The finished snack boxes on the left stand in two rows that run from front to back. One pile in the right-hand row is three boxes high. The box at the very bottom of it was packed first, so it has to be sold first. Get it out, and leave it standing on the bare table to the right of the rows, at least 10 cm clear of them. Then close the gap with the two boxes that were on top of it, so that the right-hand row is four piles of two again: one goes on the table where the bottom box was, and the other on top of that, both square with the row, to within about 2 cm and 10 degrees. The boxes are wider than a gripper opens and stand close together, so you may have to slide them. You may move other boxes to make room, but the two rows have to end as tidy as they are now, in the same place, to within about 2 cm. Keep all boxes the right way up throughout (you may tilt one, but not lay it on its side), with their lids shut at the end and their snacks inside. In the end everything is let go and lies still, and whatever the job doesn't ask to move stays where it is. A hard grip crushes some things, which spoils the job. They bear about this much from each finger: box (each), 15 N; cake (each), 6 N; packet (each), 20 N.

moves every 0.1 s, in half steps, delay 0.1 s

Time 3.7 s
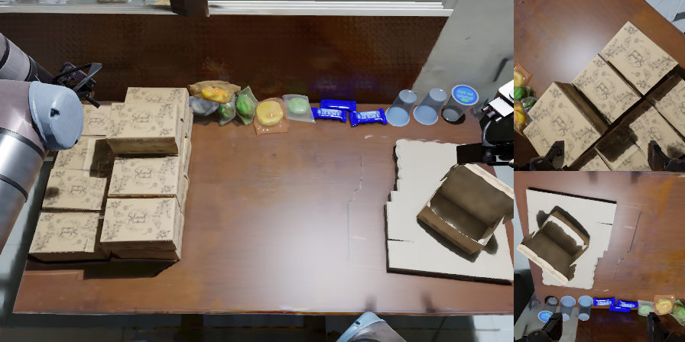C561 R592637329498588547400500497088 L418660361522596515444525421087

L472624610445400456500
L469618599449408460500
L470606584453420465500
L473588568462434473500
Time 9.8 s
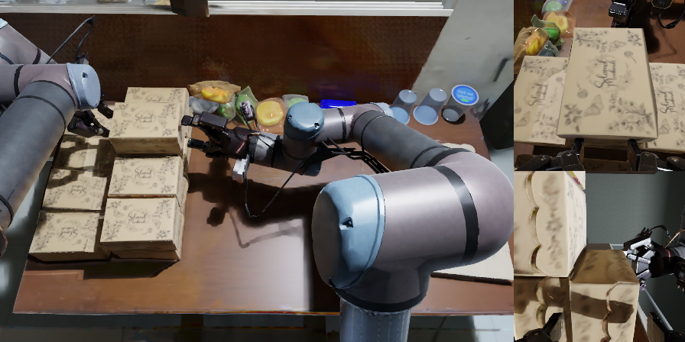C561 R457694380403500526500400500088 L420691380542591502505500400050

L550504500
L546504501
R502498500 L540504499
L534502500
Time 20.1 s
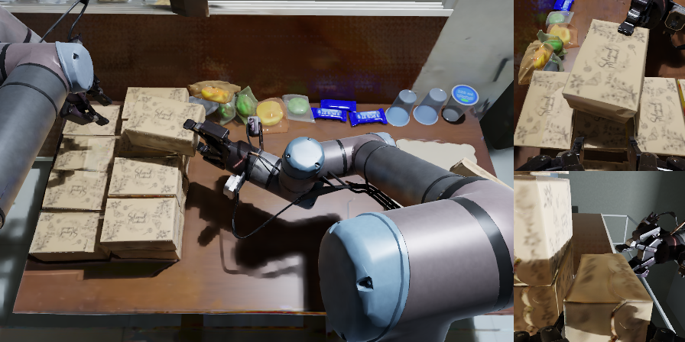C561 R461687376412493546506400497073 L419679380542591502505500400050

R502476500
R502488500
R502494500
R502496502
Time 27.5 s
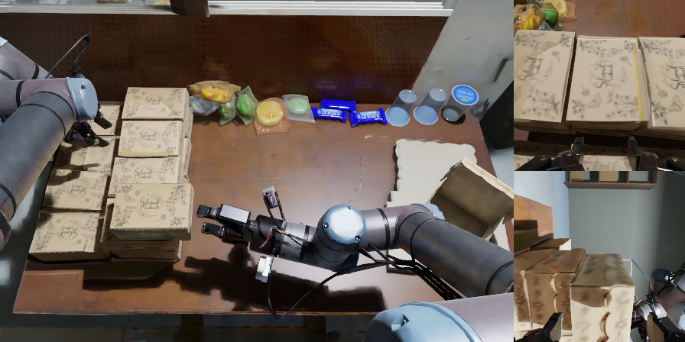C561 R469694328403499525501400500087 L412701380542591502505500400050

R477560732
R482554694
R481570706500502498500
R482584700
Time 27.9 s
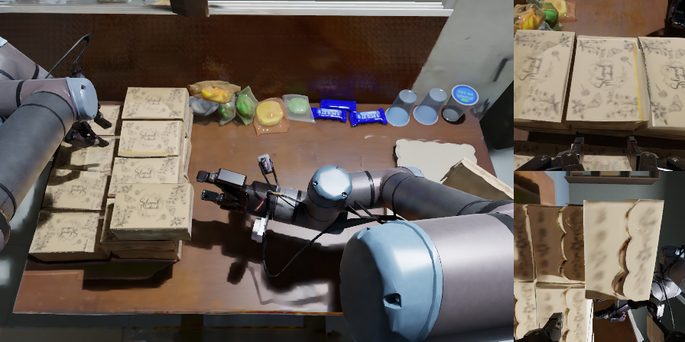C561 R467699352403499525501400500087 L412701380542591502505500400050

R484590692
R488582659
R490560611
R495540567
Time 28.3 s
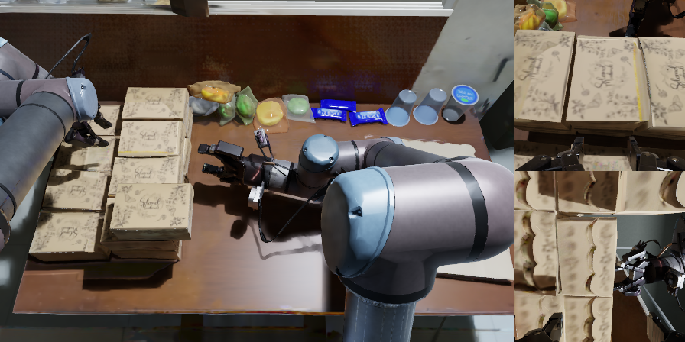C561 R465709375403500525500400500087 L412701380542591502505500400050

R496522534
R497512516
R499506508
R498504504
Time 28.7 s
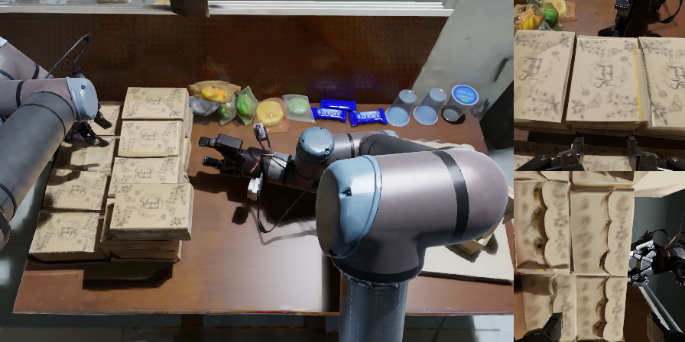C561 R465711378403500525500400500087 L412701380542591502505500400050

R498502502
R500502502
hold
hold
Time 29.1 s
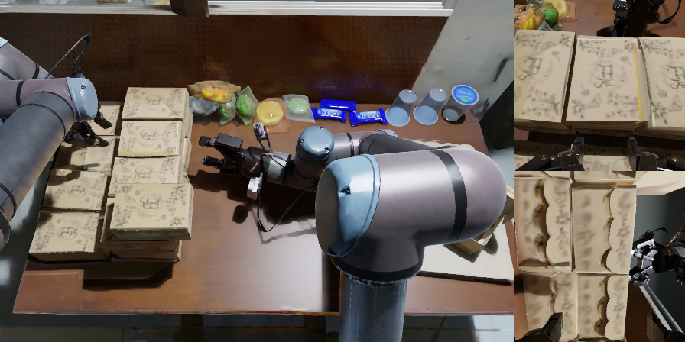C561 R465712378403500526500400500087 L412701380542591502505500400050

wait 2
R490500501 L504510500
R480500503 L506520500
R470500506 L510530499
R463500509 L514536499
R461500511 L516540499
R459500511 L516542501
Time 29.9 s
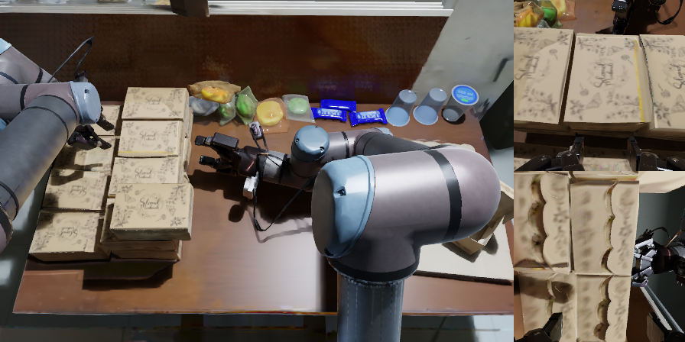C561 R461712379403500525500400500087 L414704380542591502505500400050

R469498508 L524534500
R478498506 L532526502
R486498503 L540518501
R494498502 L546512501
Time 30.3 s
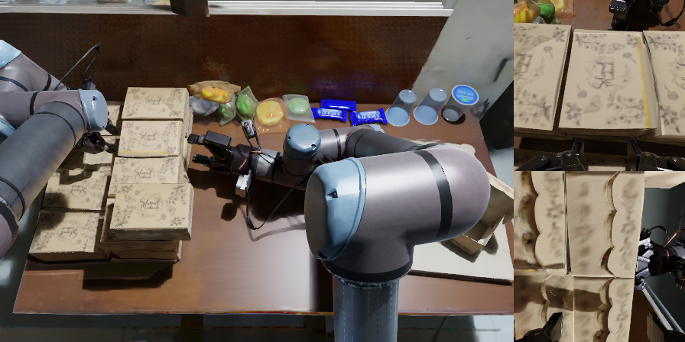C561 R458712380403500525500400500087 L417708380542591502505500400050

L548510501
L550508500
R500498500 L550506500
L546504501
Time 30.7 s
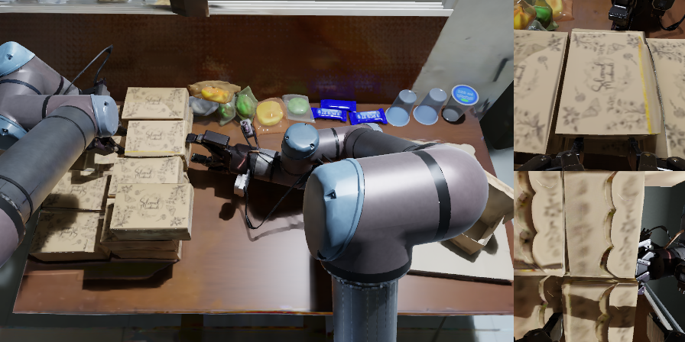C561 R457711380403500525500400500087 L422709380542591502505500400050

L542502499
L540500499
R500496500 L530500500
L520500501
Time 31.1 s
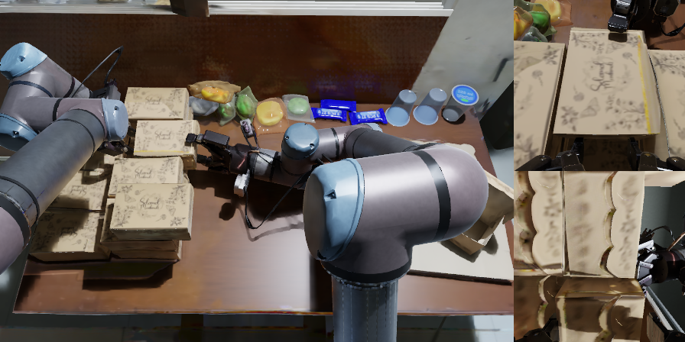C561 R457711380403500525500400500087 L427709380542591502505500400050

R500496500 L504498500
R500496500 L490496501
R500496500500500500485 L482490501
R500496500500500500485 L476484500
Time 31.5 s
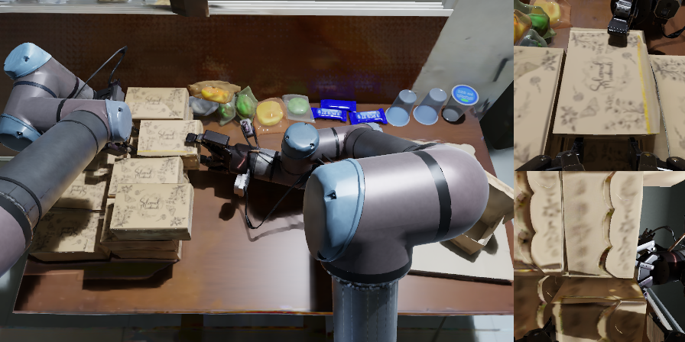C561 R457711380403500525500400500087 L428709380542591502505499400050

R500496500500500500485 L474476502
R500494500 L474472502
R500492500 L476466502
R500488500 L476464502
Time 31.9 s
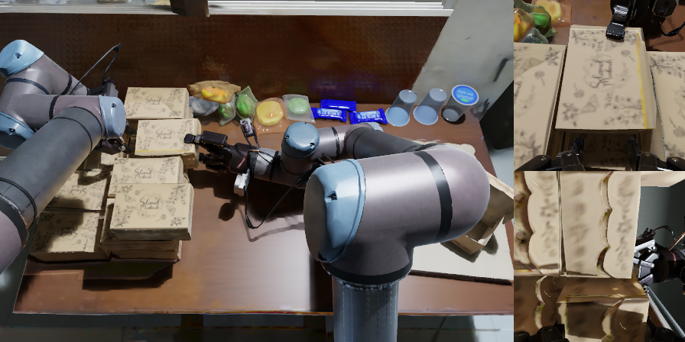C561 R457710380403500525500400500073 L425707380542591502505499400050

R504484500503500510500 L478460502
R506480500505500518500 L480458501
R506464498505500518500 L482450501
R506450498503500514500 L484442501
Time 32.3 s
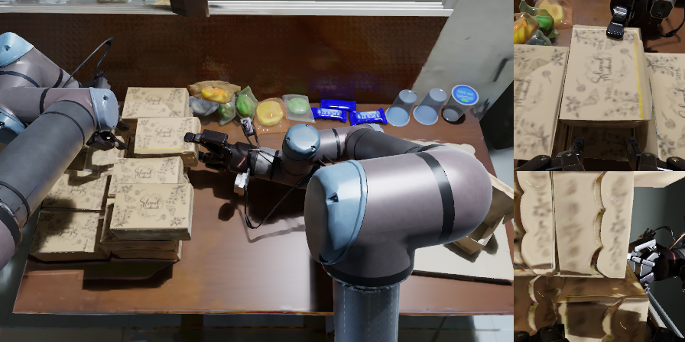C561 R457708380403496525504400499073 L422702380542591502505499400050

R524420498503500508500 L486420501502500500538
R542396499 L486402501502500500538
R560378500 L486386501502500500538
R572368501 L486374501500500500538
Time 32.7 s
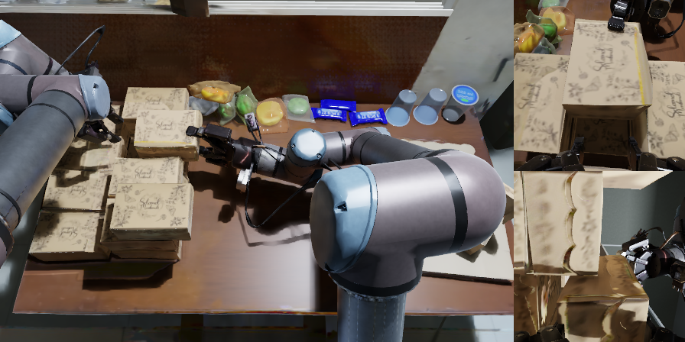C561 R462696380404492525507400498073 L420691380542591502505500400069

R558398500 L490400501500500500526
R542430499 L494430500500500500511
R524460498 L496460500
R512482499 L498480500
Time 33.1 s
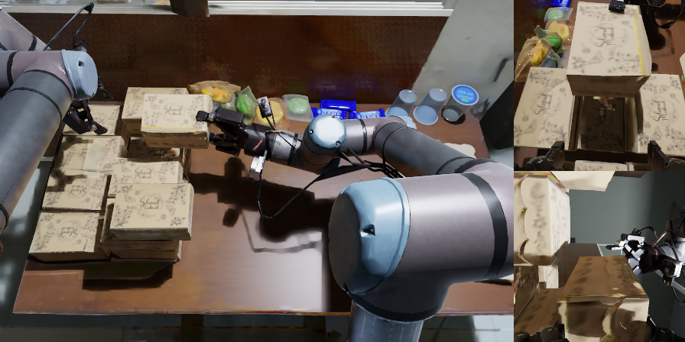C561 R467686380404492525508400498073 L420682380542591502505500400087

R506494500 L498490500
L498494500
R496508500 L498496500
R496508500
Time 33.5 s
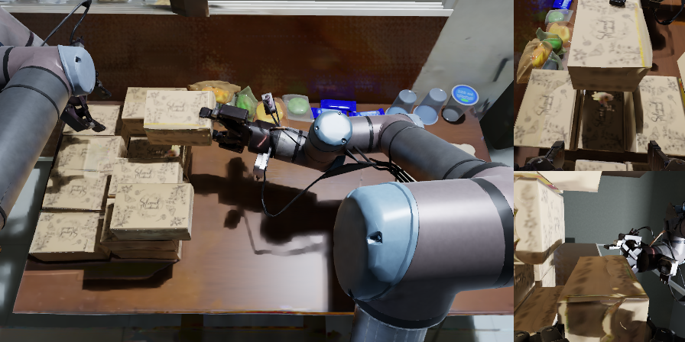C561 R469684380404492525508400498073 L419680380542591502505500400087

R494508500
R494508500
R496506500
hold
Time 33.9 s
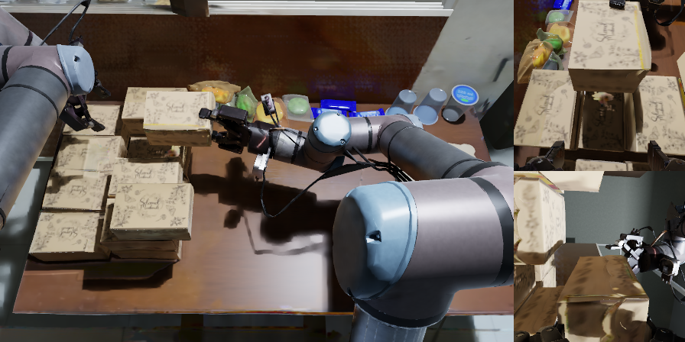C561 R468685380404492525508400498073 L419680380542591502505500400087

hold
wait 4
R541492519500514500500
R644484556498546502500
R781478584496588502500
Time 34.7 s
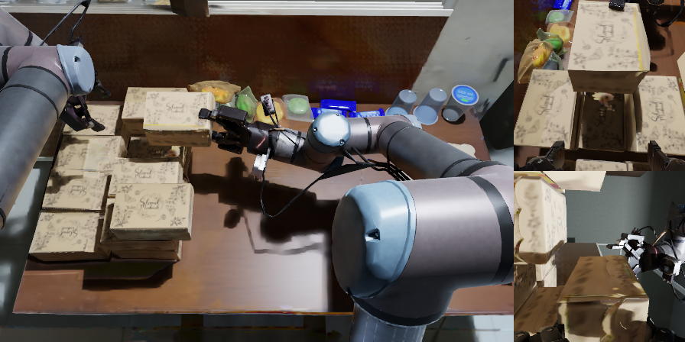C561 R470685381404492528508400498073 L419680380542591502505500400087

R762482575496582502500
R708488553498564500500
R767496537496582498500
R706500521498562498500
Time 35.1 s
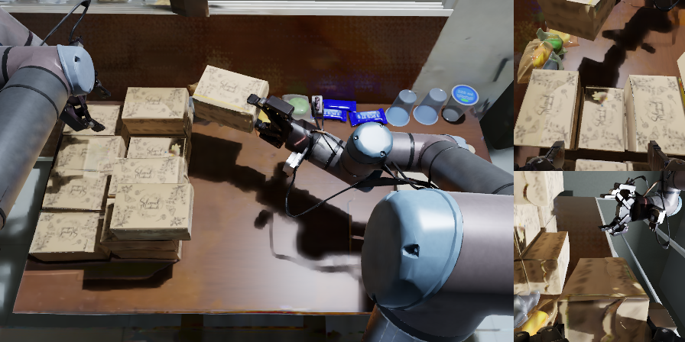C561 R500682390418492557507400496073 L419680380542591502505500400087

R769508509496582496500
R706510499496564496500
R694512490496560496500
R632510488496542498500
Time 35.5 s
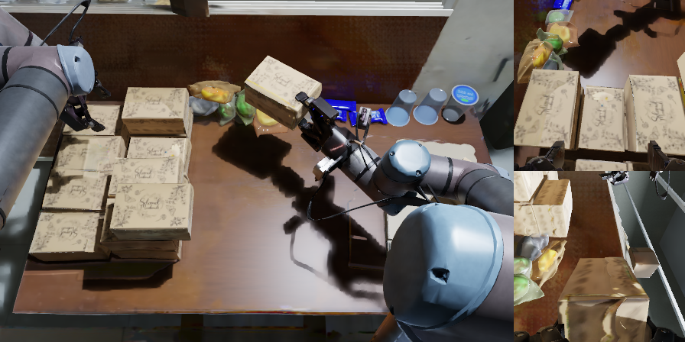C561 R529683392439494579505400496073 L419680380542591502505500400087

R585508490498526498500
R548506493498514500500
R524504494498508500500
R510502495
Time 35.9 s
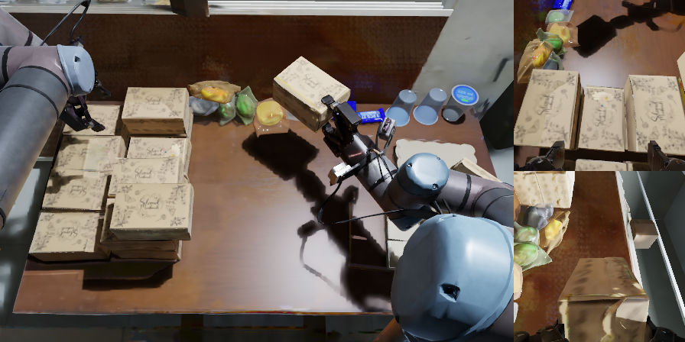C561 R539684391448495585504400496073 L419680380542591502505500400087

R504502498
hold
hold
hold
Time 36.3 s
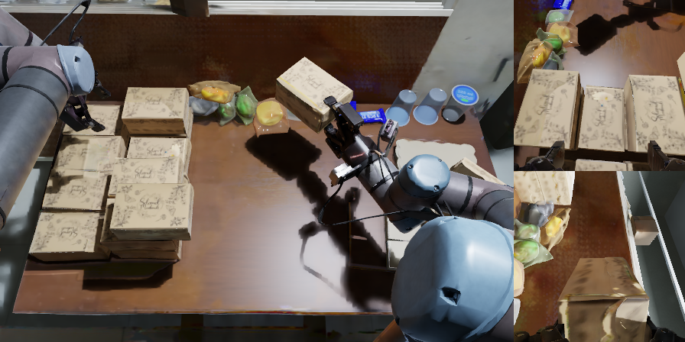C561 R539684391449495586504400497073 L419680380542591502505500400087

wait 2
L500502502
L502506502504508500500
L504514504508516501500
L508524503512528503500
L510536503517540507500
L512548503521552509500
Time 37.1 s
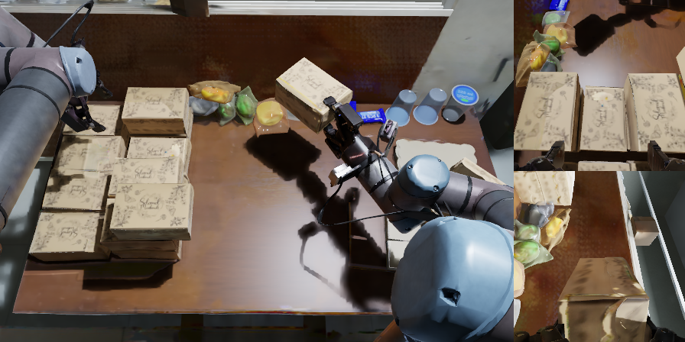C561 R539684391449495586504400497073 L420682380541591502498503400087

L514556505525564510500
L516564505529574510500
L518570505531582512500
L520574503533588512500
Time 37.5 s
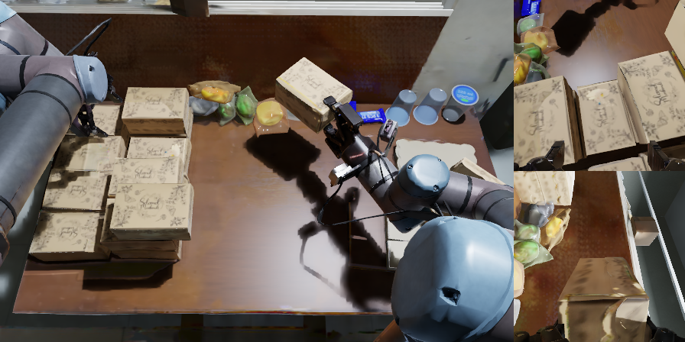C561 R539684391449495586504400497073 L422690381538593501466515407087

L520576503533592514500
L522578500533596514500
L522578500533598514500
L522578498533598512500
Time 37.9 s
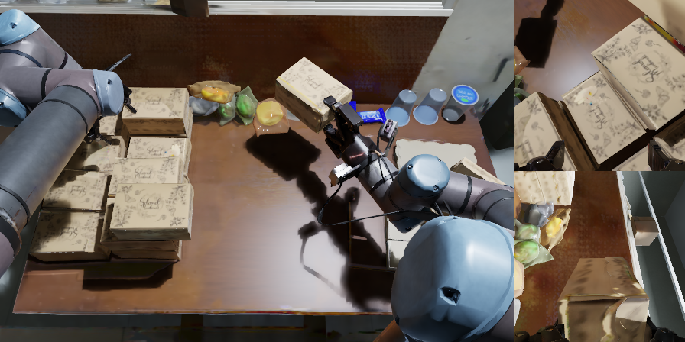C561 R539684391449495586504400497073 L424698381533594500437523426087

L522576496531596512500
L520572497529592512500
L518568495525588510500
L516562495523580510500
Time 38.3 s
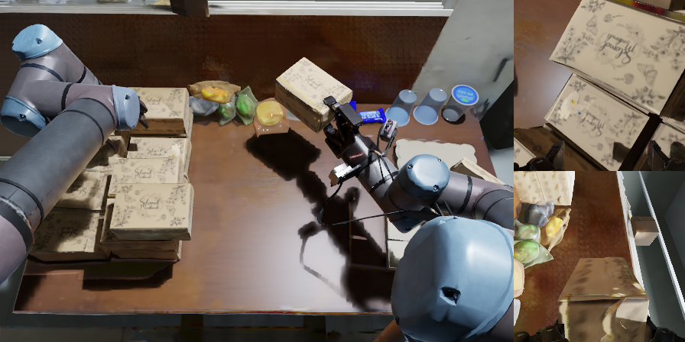C561 R539684391449495586504400497073 L427707381529596500412526460087

L514554495519572509500
L512546495517562507500
L510536495513550507500
L508528495510538505500
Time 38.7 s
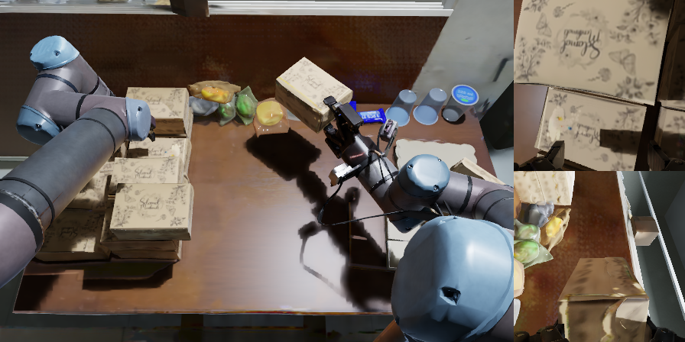C561 R539684391449495586504400497073 L429713380526597500404525489087

L506518498506524504500
L502510498504514502500
L500506498502508500500
hold
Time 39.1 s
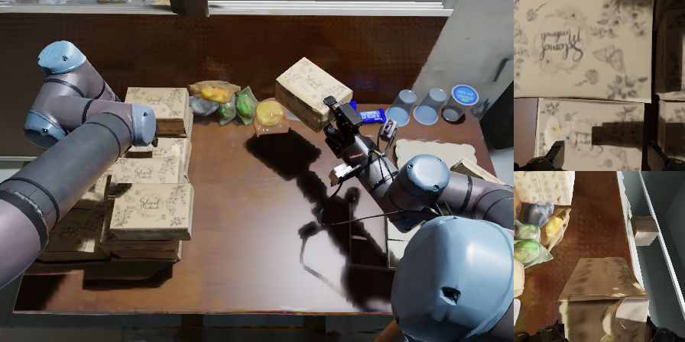C561 R539684391449495586504400497073 L429715380524597500403524499087

hold
hold
hold
hold
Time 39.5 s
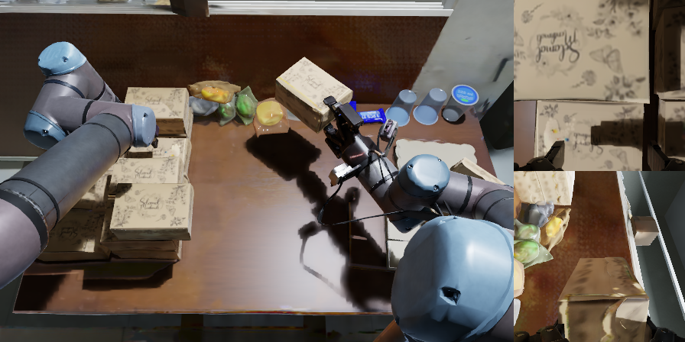C561 R539684391449495586504400497073 L429715380525597500403525500087

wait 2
L502512502
L502524502
L502534502
L502542500
L502546500
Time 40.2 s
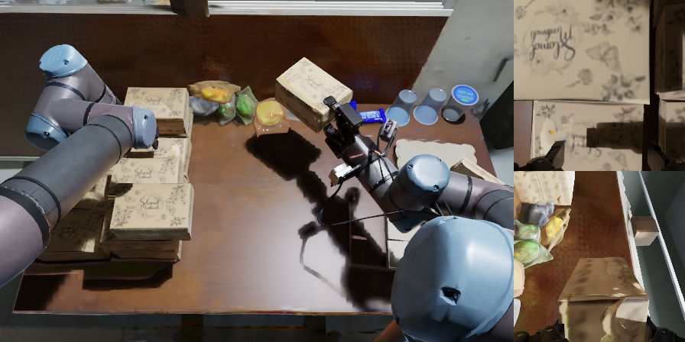C561 R539684391449495586504400497073 L429718380525597500403525500087

L502536500
L510530499
L520524501
L532518500
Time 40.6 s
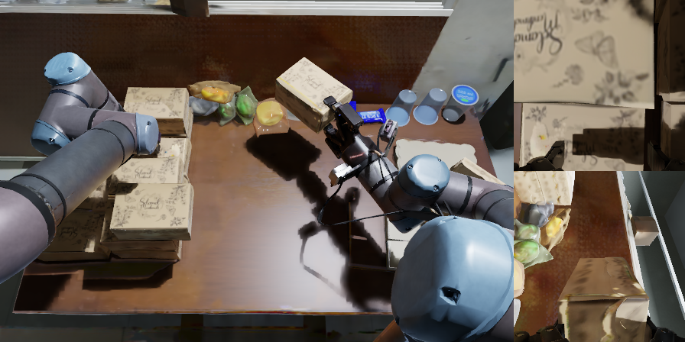C561 R539684391449495586504400497073 L430722380525597500403525500087

L540512501
L546506501
L550504500
L550502500
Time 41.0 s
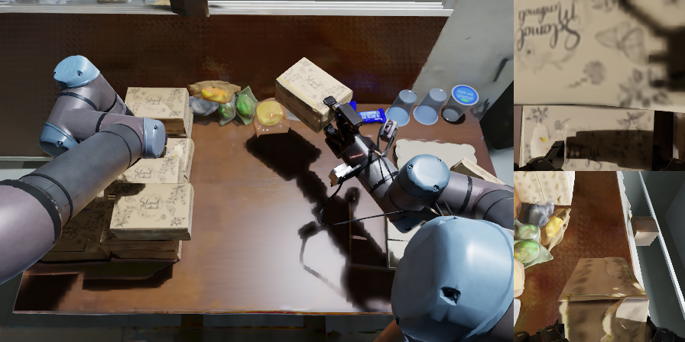C561 R539684391449495586504400497073 L434724380525597500403525500087

L552500500
L552500500
L540500499
L540500499
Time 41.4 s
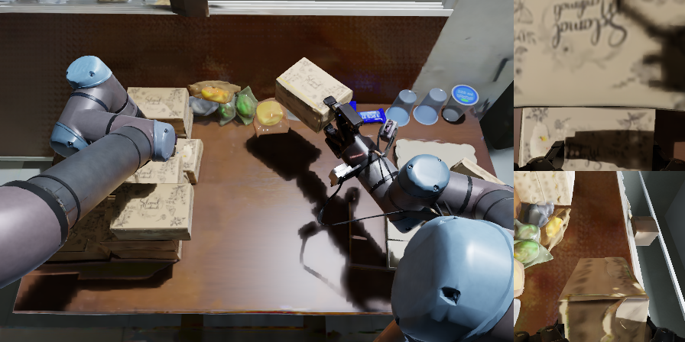C561 R539684391449495586504400497073 L440724380525597500403525500087

L540500499
L544500501
L548500501
L550500500
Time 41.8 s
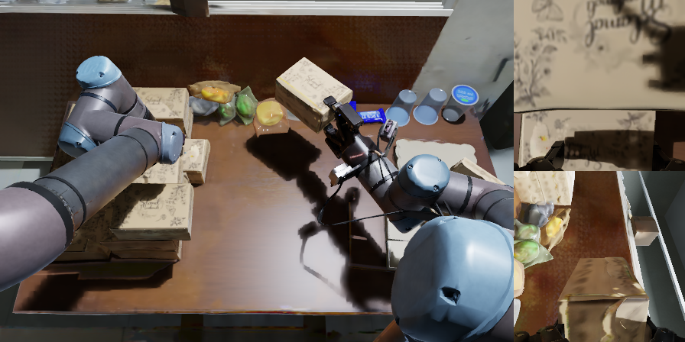C561 R539684391449495586504400497073 L445724380525597500403525500087

L552500500
L552500500
L540500501
L540500501
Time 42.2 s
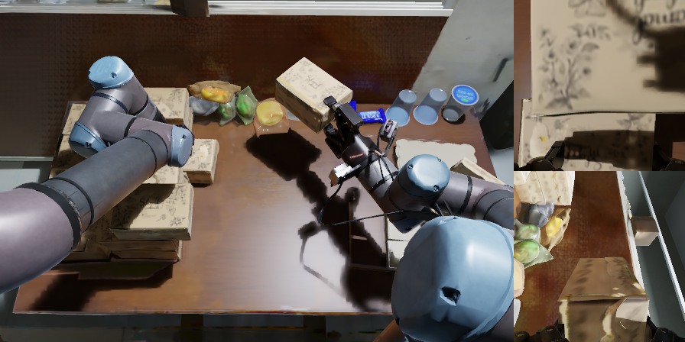C561 R539684391449495586504400497073 L451724380525597500403525500087

L542498501
L546498503
L550498502
L550498502
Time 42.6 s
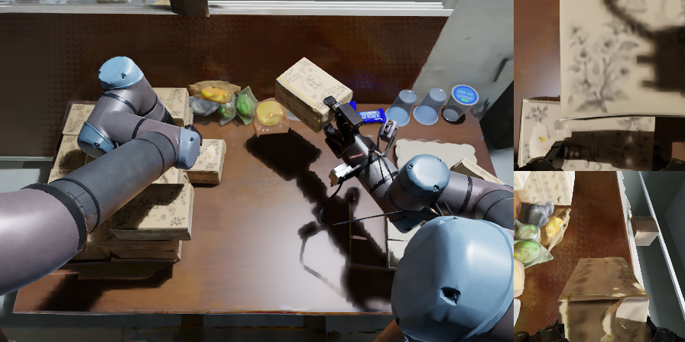C561 R539684391449495586504400497073 L455724380525597500403525500087

L552498502
L552498502
L540498501
L540498501
